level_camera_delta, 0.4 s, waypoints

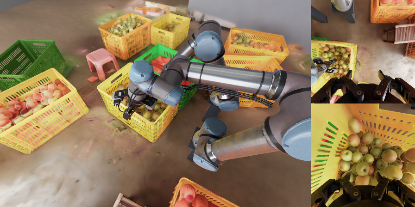R -33 945 783, 5 97 25, -23 25 -94, 86. L -112 600 401, -23 97 12, -48 0 -88, 87. Camera 1191, 0 80 60, 100 0 0

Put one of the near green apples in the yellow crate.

R504574522500500500499 L500500500500500500501
